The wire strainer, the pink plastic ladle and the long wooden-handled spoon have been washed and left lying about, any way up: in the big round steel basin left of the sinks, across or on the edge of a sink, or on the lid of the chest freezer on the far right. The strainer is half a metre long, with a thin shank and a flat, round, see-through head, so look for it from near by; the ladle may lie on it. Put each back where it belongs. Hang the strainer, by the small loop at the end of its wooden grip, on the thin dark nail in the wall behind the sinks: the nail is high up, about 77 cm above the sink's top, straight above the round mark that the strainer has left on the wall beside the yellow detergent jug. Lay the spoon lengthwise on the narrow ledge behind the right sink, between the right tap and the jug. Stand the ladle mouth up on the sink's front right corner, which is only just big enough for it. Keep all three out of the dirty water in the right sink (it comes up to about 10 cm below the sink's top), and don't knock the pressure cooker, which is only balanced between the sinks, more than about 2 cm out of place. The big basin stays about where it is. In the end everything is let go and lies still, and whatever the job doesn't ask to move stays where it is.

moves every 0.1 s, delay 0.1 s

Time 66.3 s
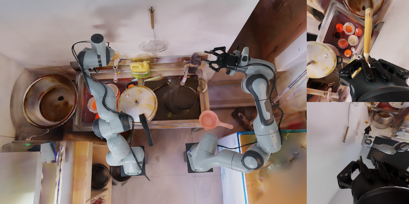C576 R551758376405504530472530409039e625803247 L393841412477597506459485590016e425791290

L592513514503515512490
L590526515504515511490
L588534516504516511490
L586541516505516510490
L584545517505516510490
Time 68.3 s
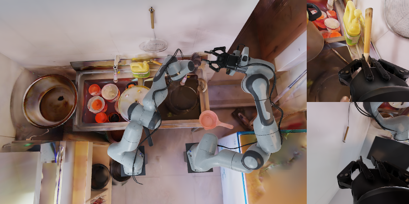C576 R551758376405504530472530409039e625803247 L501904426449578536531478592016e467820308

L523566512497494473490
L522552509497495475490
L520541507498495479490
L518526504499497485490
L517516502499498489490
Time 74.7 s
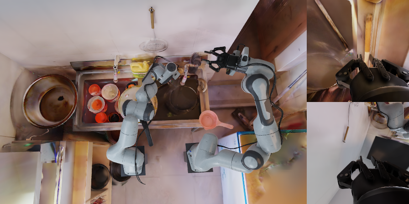C576 R551758376405504530472530409039e625803247 L510944429495596527499473596033e456832319

L503417480
L504408474
L504404470
L503414470
L503425472
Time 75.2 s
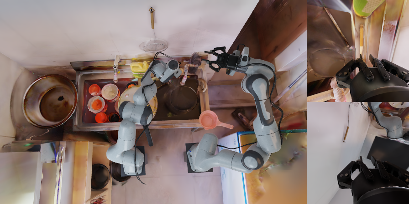C576 R551758376405504530472530409039e625803247 L512918424494595529498471596033e454816311

L503444478497501498500
L504458483497502498500
L504474490498502498500
L505484494498502498500
L506489496498503497500
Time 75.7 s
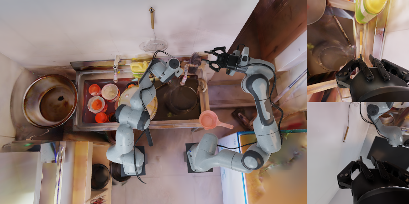C576 R551758376405504530472530409039e625803247 L511901418493596529497471596033e451805303

L507489498498502497500
L508488499498503497500
L509486500499503497500
L507487501499502498500
L505491502
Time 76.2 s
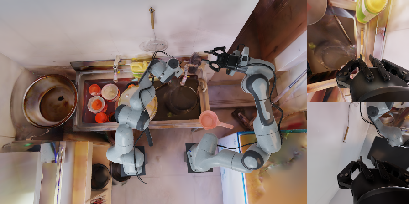C576 R551758376405504530472530409039e625803247 L512900416495596527498472596033e451804303

L503495502
L502499502
L501502502
L500503502
L501503502
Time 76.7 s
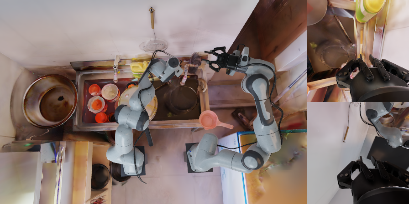C576 R551758376405504530472530409039e625803247 L512898416495596527499473596033e451804302

L501503502
L501503502
L501502502
L501502502
hold
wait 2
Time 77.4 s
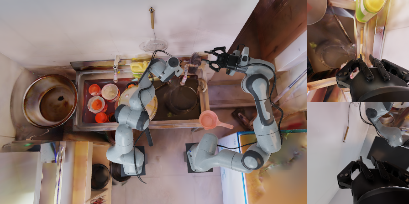C576 R551758376405504530472530409039e625803247 L512899417495596527498473596033e451804303

hold
hold
hold
hold
hold
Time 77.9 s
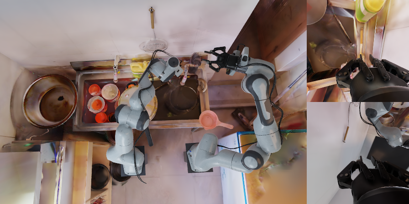C576 R551758376405504530472530409039e625803247 L512899417496596527498473596033e451805303

hold
hold
hold
hold
hold
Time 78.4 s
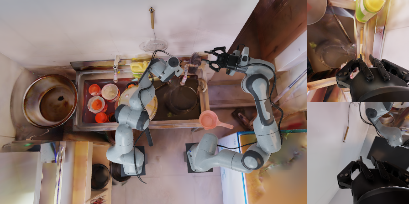C576 R551758376405504530472530409039e625803247 L512899417496596527498473596033e451805303

hold
hold
hold
hold
hold
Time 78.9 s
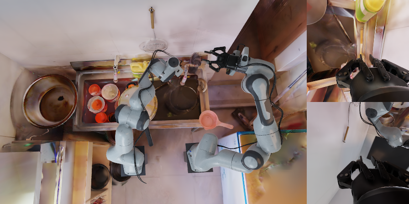C576 R551758376405504530472530409039e625803247 L513899417496596527498473596033e451805303

done
